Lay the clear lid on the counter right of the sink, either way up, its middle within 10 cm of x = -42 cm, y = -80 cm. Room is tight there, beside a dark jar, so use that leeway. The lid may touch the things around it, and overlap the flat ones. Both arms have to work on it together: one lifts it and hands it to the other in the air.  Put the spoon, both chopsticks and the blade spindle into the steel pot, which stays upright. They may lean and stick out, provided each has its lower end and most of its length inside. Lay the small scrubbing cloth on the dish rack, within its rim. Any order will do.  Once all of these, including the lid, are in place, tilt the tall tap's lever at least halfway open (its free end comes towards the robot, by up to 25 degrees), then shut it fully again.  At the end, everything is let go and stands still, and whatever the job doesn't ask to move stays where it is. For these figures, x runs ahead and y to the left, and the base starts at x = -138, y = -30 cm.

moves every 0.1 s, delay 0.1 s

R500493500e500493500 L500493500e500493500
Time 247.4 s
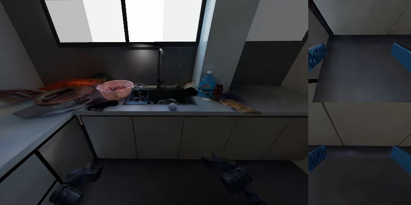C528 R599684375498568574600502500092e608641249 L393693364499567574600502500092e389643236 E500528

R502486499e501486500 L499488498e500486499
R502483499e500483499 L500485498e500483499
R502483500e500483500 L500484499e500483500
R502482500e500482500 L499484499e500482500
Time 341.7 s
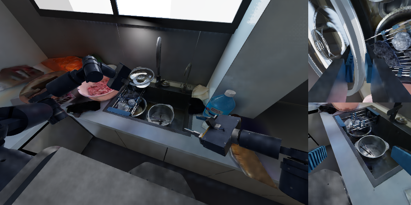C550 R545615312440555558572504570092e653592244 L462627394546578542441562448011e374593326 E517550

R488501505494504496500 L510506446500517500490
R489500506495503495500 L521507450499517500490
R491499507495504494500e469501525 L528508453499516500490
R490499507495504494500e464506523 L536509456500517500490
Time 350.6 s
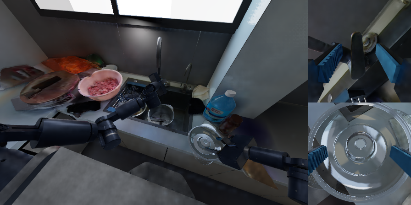C550 R581649299464581547580501560088e663597220 L519639420532547582548566443047e443612309 E517550

R507484490 L505505513
R504492495 L503502506
R502498500 L501499501
hold
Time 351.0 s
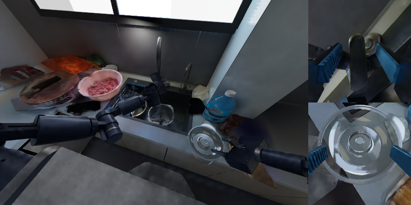C550 R584644296464581547580501560088e666594218 L520642425532547582548567443047e445607313 E517550

hold
hold
L500500500500500499495
L500499500500500499495
L500500500500500500489
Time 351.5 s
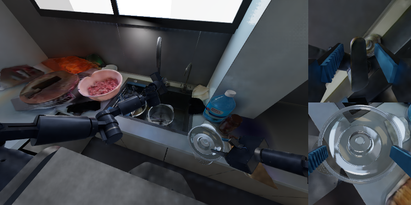C550 R583644296464581547580501560088e666593218 L520641425533546582548567443043e445608313 E517550

L500500501500500500489
L500500501500500500489
L500500500500500500489
L499500500500500500489
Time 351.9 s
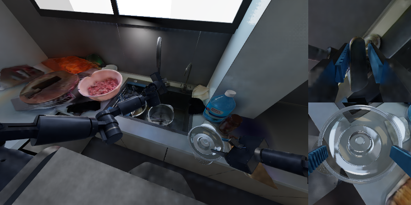C550 R583644296464581547580501560088e666593218 L520641425533546582548567443023e445608313 E517550

L499500500500500500489
L500500500500500500490
L500500500500500500495
L500500500500500500495
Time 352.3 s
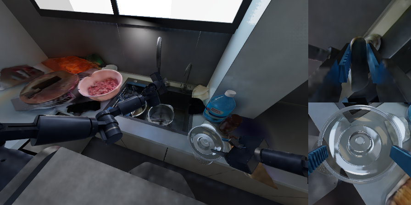C550 R583644296464581547580501560088e666593218 L520641425533546582548567443020e445608312 E517550

L500500500500500500495
L500500500500500500505
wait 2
L499500498503503500500
L498501496505505499500
L496502493507507497500
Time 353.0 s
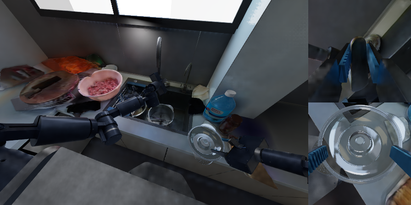C550 R583644296464581547580501560088e666593218 L520641424535544583547568444020e442610311 E517550

L495503491509509497500
L494504491510510497500
L494505492510510497500
L495504494508508498500
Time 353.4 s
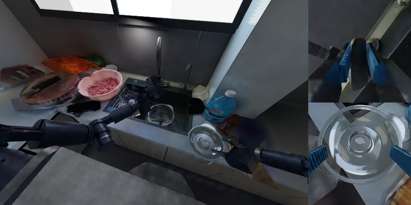C550 R583644296464581547580501560088e666593218 L518642421548530582543573447020e432620307 E517550

L496503495506506499500
L498502497503503499500
hold
hold
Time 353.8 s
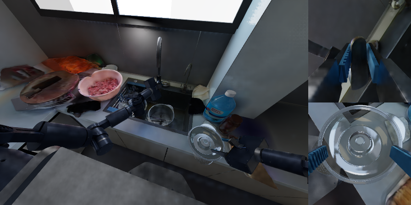C550 R583644296464581547580501560088e666593218 L517643419555523580541576450020e429623304 E517550

hold
hold
L501498502498498501500
L502498503496496502500
L504498505493494502500
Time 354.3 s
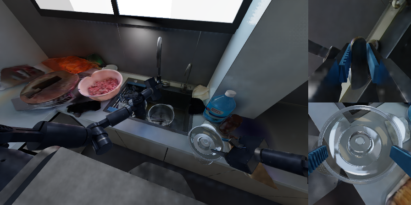C550 R583644296464581547580501560088e666593218 L517643420553526581541576449020e430622305 E517550

L505497507491492502500
L505496508491491502500
L505496508492491503500
L504496507492492503500
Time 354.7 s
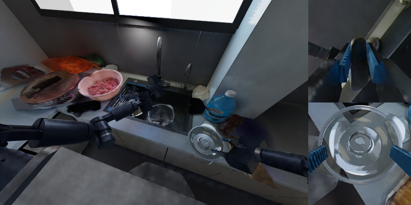C550 R583644296464581547580501560088e666593218 L519641423542537583545570445020e436616310 E517550

L504497506493493502500
L503497505495495501500
L502498503497497501500
L501499501
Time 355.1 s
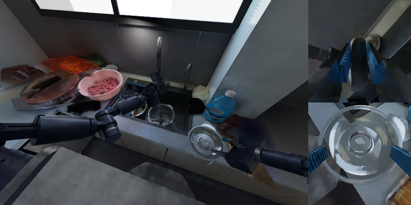C550 R583644296464581547580501560088e666593218 L521641425533546582548567443020e443608313 E517550

hold
hold
hold
L499500501500500500527
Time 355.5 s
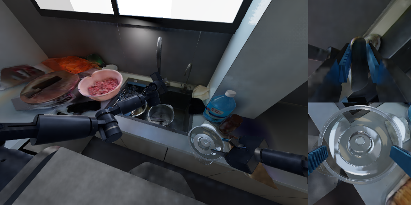C550 R583644296464581547580501560088e666593218 L521641425532547582548566443020e445607314 E517550

L499499501500500500527
L500500500500500500512
hold
hold
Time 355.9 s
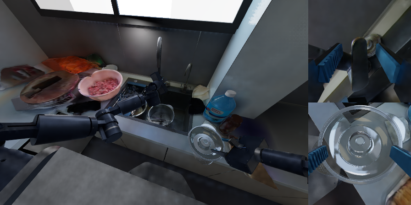C550 R583644296464581547580501560088e666593218 L521641425532547582548566443047e444608313 E517550

hold
L496494491
L492489481
L487487470
L484482463
L484481461
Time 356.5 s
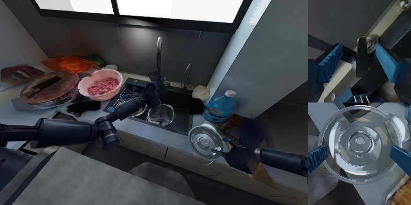C550 R583644296464581547580501560088e666593218 L517633415533546583549567443047e441615307 E517550

L484481460e486519485
L487485468e488513491
L490490477
L495495488
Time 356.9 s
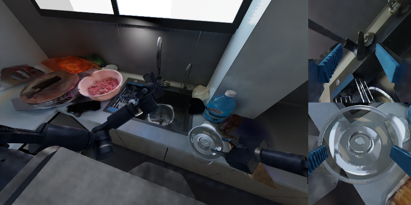C550 R583644296464581547580501560088e666593218 L511625400533546582549566443047e437623301 E517550

L499500497
hold
hold
hold
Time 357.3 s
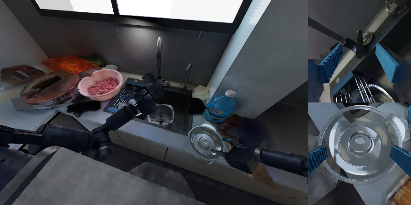C550 R583644296464581547580501560088e666593218 L511625398533547582549566443047e436624300 E517550

hold
hold
hold
hold
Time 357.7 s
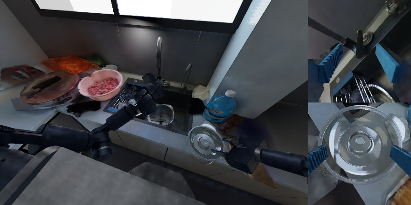C550 R583644296464581547580501560088e666593218 L511625398533547582549566443047e436624300 E517550

hold
hold
hold
hold
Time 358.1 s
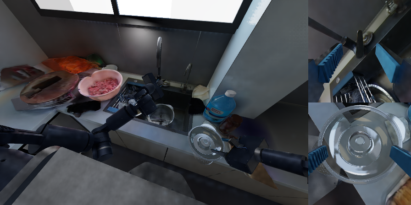C550 R583644296464581547580501560088e666593218 L510625398533547582549566443047e436624300 E517550

hold
hold
hold
hold
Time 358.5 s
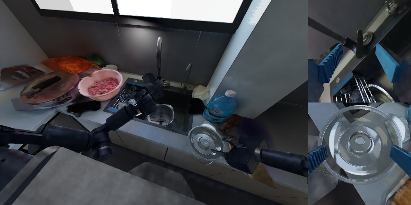C550 R583644296464581547580501560088e666593218 L510625398533547582549566443047e436624300 E517550

done
